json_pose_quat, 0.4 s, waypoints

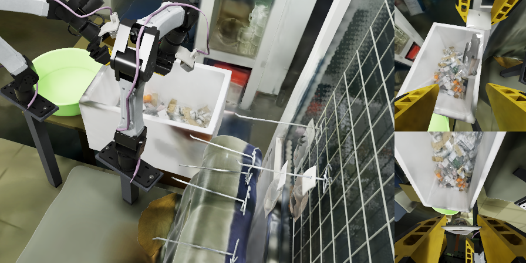R 291 -124 507, 0 31 -95, -89 -44 -14, 52. L 244 31 501, 36 -61 -70, -85 -53 2, 79. Camera -490 -666 1300, 59 28 -76, 54 -83 12
{"right": {"position": [0.291, -0.124, 0.507], "rotation": [0.132, -0.844, 0.513, 0.082], "gripper": 0.052}, "left": {"position": [0.244, 0.031, 0.501], "rotation": [0.195, 0.808, -0.446, 0.332], "gripper": 0.079}}

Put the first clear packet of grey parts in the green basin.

{"right": {"position": [0.290, -0.101, 0.495], "rotation": [0.098, -0.837, 0.521, 0.133], "gripper": 0.047}, "left": {"position": [0.242, 0.019, 0.497], "rotation": [0.211, 0.788, -0.469, 0.338], "gripper": 0.078}}
